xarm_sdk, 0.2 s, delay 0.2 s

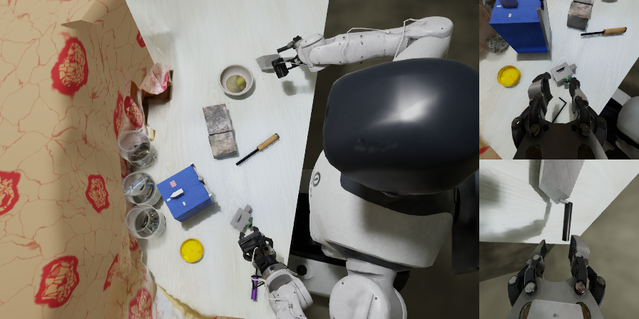R 207 -589 115, 22 -55 -80, 60 -58 56, 45. L 250 129 132, 57 -63 -53, -75 -67 0, 35. Camera 269 191 1206, 6 -27 -96, -98 -20 0
right.set_servo_cartesian([206.9, -588.8, 115.4, 145.2, 11.7, 38.0])
right.set_gripper_position(322)
left.set_servo_cartesian([250.4, 128.9, 131.9, -179.6, -58.1, -48.5])
left.set_gripper_position(245)

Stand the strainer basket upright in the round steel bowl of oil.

right.set_servo_cartesian([214.1, -597.2, 121.1, 157.3, 5.6, 30.1])
right.set_gripper_position(327)
left.set_servo_cartesian([250.2, 129.0, 131.6, -179.6, -58.2, -48.5])
left.set_gripper_position(251)
